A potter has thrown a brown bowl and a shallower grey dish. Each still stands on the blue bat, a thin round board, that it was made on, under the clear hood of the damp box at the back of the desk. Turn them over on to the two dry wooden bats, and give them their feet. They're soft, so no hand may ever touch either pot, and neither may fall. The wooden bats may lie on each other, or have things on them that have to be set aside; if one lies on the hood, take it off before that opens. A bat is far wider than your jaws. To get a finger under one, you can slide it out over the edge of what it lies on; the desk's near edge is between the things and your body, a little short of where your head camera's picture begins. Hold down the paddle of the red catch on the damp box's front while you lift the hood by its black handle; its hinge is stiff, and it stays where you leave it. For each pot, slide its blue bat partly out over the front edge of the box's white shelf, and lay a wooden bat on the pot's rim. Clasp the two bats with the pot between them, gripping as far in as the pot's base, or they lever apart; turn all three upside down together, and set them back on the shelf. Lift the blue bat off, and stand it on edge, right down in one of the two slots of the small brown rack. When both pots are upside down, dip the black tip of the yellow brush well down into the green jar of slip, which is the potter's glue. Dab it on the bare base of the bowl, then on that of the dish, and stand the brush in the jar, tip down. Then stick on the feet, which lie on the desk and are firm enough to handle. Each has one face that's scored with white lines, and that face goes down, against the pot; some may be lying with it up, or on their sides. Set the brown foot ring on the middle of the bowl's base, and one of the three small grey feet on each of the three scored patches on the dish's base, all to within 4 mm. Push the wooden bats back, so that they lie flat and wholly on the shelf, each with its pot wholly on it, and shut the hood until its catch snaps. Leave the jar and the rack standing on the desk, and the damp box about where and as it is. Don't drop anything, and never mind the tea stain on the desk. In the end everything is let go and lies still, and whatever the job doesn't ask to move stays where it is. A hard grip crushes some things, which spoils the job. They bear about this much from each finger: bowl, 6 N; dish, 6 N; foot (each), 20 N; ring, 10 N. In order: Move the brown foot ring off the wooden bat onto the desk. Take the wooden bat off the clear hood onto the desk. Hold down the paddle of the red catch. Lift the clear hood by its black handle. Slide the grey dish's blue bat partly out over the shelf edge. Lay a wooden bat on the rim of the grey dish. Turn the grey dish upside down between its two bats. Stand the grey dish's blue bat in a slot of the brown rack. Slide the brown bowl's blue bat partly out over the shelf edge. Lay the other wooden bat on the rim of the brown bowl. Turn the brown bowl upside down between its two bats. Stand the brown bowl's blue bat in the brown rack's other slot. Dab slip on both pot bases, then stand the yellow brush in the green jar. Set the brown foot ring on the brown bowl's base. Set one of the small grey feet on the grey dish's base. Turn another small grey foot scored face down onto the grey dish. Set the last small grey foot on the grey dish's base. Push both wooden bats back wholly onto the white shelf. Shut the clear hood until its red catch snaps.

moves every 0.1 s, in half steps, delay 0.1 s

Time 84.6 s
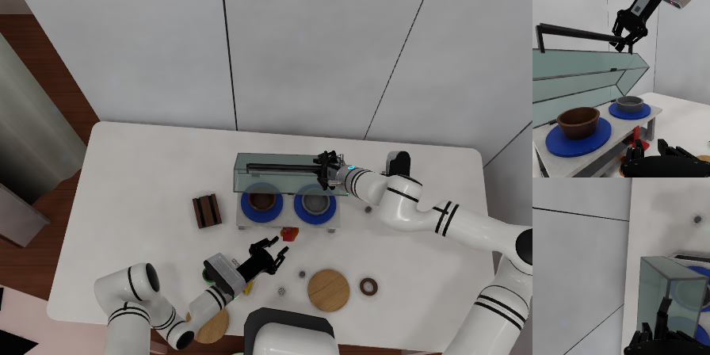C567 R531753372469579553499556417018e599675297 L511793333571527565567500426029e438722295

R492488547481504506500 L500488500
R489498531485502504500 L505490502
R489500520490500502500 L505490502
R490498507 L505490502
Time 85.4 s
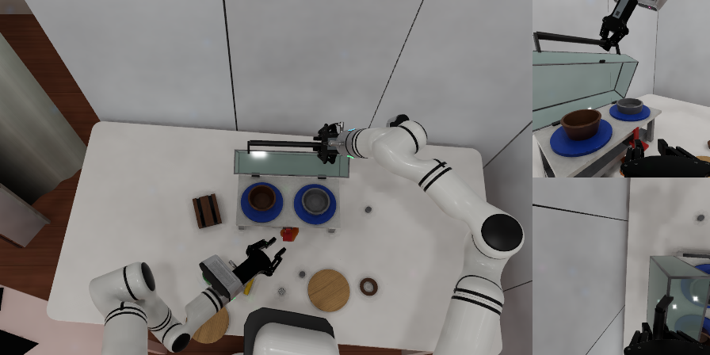C567 R531751382468585543496544410018e588676303 L510791332571526565567500426029e436722295

hold
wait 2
R500498500501500502515 L470496496
R501498502501500502515 L440492493501498497500
R512486493500502500509 L408488494503496497500
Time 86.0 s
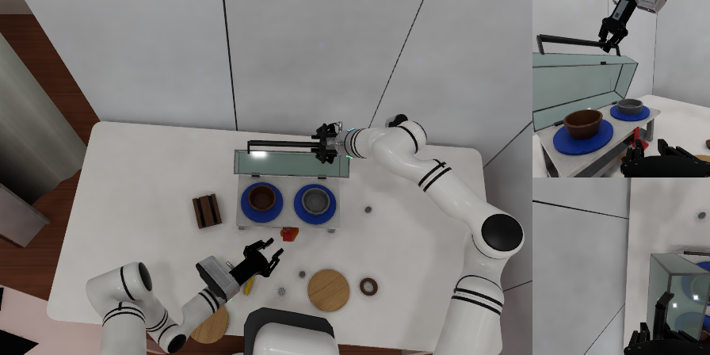C567 R530751382467584543497545411027e589676303 L506790331572525565567500426029e434721294

R516472487 L394482491505496496500
R520464485 L384480493505496496500
R520462485 L386482493505496496500e455494480
R515472478517496493500 L390482493506496498500e462498477
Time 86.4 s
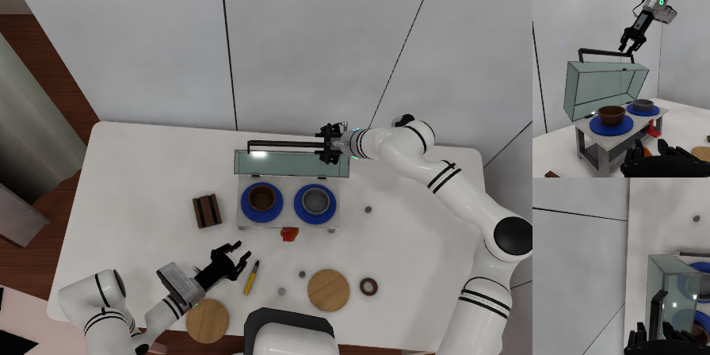C567 R532745379467584543496545411032e592672300 L485787328571521567568499427029e423720290

R509482476533492486500 L400480495506496498500
R510512463542490482500 L421486495504498498500
R503512471532492488500 L462494497
R497526458527486486500 L472496497
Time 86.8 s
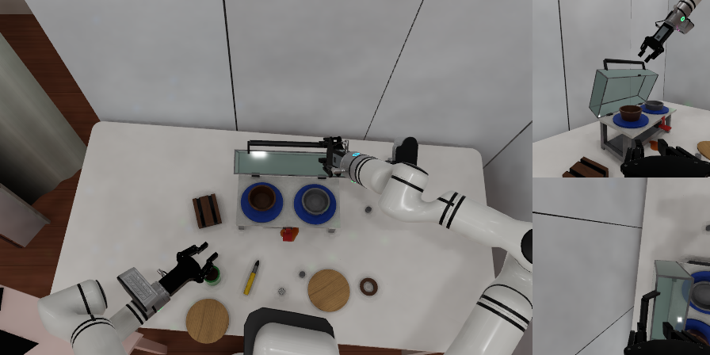C567 R534745374473577558501561420032e599667295 L468784327570518569570500428029e416720286

R496516471527492491500 L481498497
R490546447527488491500 L489500500
R488564438532490493500
R490590421528492494500
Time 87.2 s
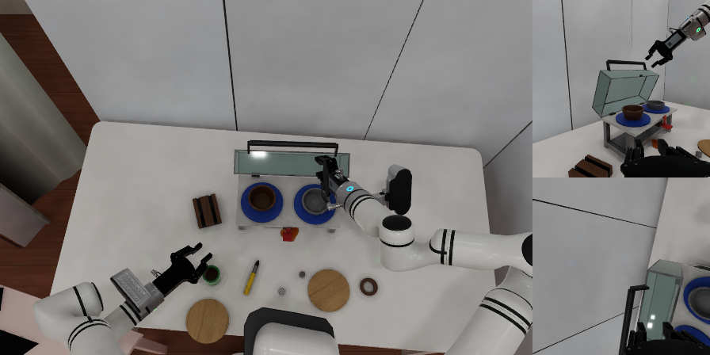C567 R532751365473563572512577437032e603678293 L465783327570518569570500428029e414719285

R487588425525494498500
R486588428523496503500e498652449
R489586433525498507500e493638429
R494584440527500508500
